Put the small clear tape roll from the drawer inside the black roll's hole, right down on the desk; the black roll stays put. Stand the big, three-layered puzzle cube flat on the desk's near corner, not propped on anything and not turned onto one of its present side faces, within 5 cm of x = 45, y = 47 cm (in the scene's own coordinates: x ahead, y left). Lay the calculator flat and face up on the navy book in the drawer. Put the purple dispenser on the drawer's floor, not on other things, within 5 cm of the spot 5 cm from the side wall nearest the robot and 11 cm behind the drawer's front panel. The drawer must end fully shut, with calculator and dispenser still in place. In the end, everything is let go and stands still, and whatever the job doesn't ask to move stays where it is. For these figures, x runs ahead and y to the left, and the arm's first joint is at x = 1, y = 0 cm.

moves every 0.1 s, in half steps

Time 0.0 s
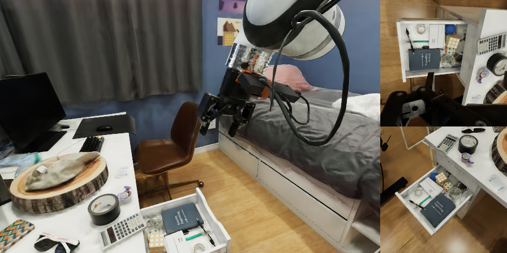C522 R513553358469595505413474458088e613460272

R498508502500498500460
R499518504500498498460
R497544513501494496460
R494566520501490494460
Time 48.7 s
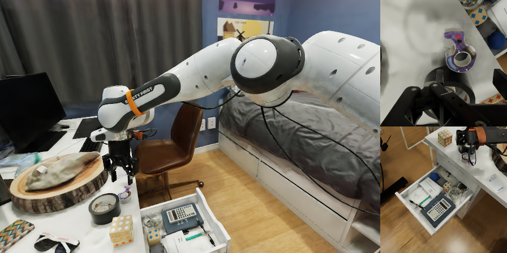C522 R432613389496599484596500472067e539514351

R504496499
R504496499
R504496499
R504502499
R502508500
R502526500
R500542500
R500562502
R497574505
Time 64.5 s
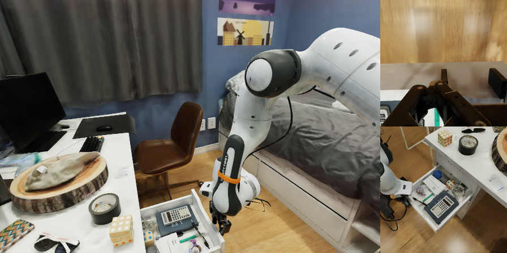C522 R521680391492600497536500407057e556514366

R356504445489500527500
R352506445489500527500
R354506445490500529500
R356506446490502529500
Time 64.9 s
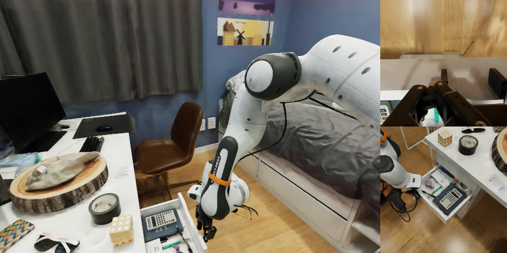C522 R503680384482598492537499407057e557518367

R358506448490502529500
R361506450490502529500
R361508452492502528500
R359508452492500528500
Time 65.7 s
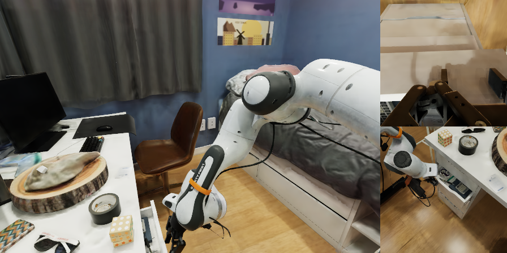C522 R470681370462591483536498407057e555532368

R391506470495500526500
R407504477498500521500
R421504482500500518500
R436502489501500516500
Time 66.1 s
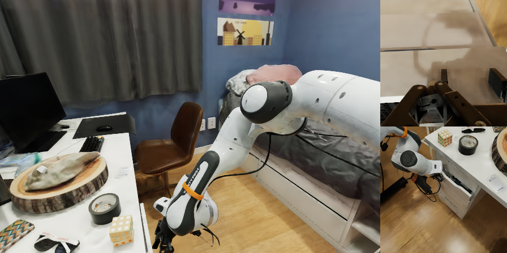C522 R459681366455587480536497407057e554538368

R445502493502500512500
R450502494504500509500
R452500496504500509500
R452498494504500507500
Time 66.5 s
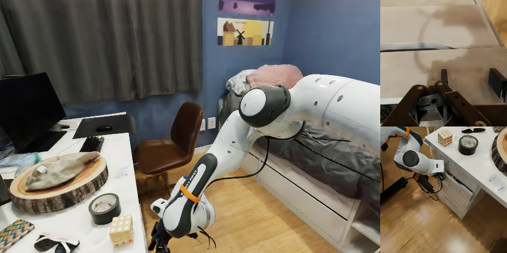C522 R456682365454586480536497407057e553541367

R452498494504500507500
R456498495504500507500
R463498498503500505500
R469498498503502505500
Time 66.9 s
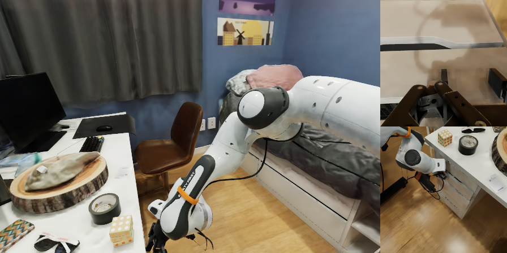C522 R453682364453586480536498407057e552542366

R473496499
R473496499
R476496501
R476496501
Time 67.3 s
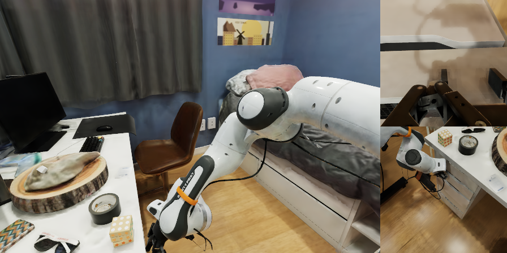C522 R452682364453586480536499407057e552542366

R480496500
R486496501
R490496502
R490496502
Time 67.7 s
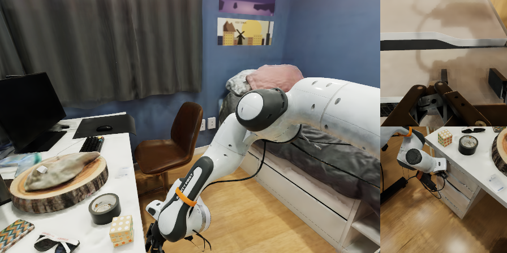C522 R451682364452586481536499407057e551542366

R490496502
R490496502
R490496502
R490496502
R490496502
R490496502
R490496502
R490496502
R497494505500500502531
R504492507500500502531
R523484514500500502529
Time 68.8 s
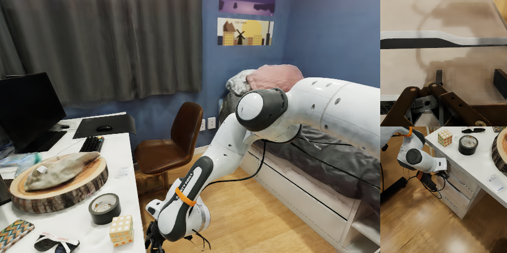C522 R450681364451585482536500407073e552542366

R546478517498500502519
R579470524498500500511
R609462530
R618458528
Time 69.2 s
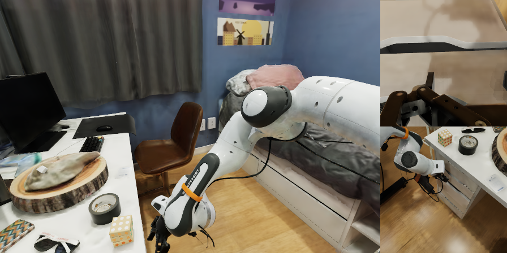C522 R455679369449584483533501406088e557541369

R617452522499494496500
R590458508499492496500
R564466495499492496500
R546476486499492496500
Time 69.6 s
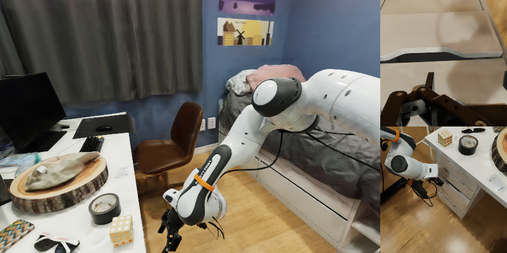C522 R464676373449584483533500406088e564537373

R537482482501492496500
R534486485501492496500
R535488491501492496500
R535490493501494496500
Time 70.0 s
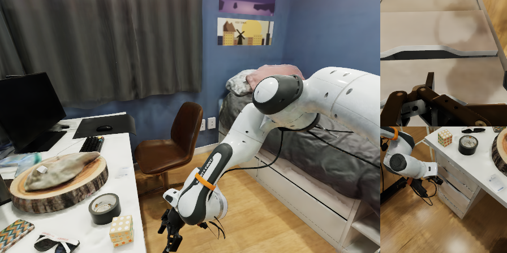C522 R465674372449584482535501406088e565535373

R532494495
R523498493
R511500494
R501502496
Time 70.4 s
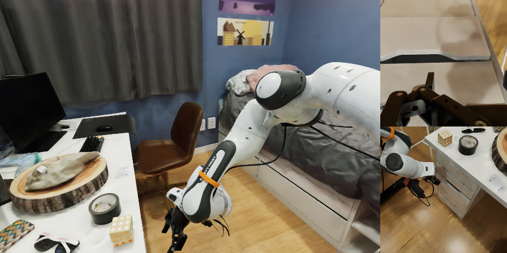C522 R469673371451585481536500407088e566533374

R495504497
R494504499
R494504501
R494504501
R494504501
R494504501
R494504501
R494504501
R495504503
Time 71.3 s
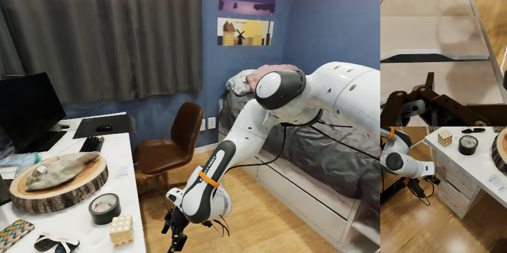C522 R469673371451585481536500407088e566532374

R496504503
R498504502
R500506500
R500506500
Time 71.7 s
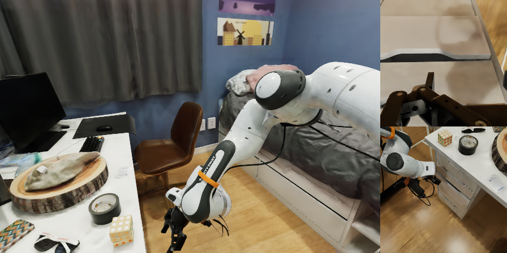C522 R468673371451585481536500407088e566533374

R500504498
hold
hold
hold
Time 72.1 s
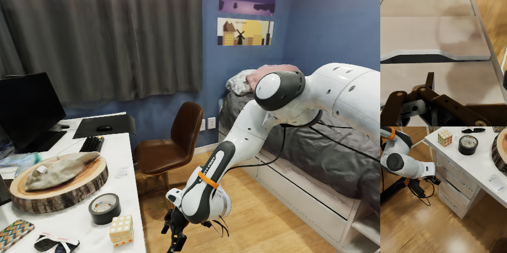C522 R468674371451585481536500407088e566533374

hold
hold
hold
hold
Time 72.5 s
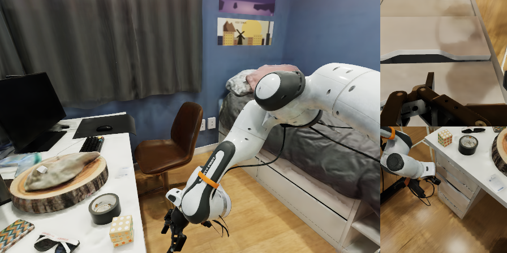C522 R468674371451585481536500407088e566533374

hold
hold
hold
hold
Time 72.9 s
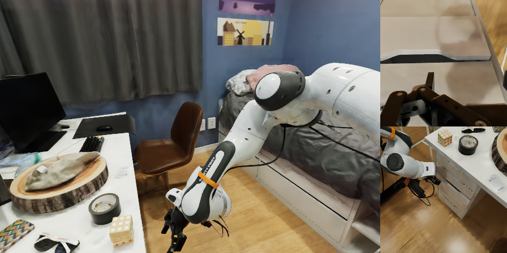C522 R468674371451585481536500407088e566533374

hold
hold
hold
hold
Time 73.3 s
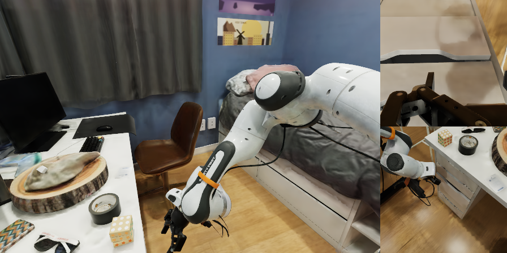C522 R468674371451585481536500407088e566533374

done
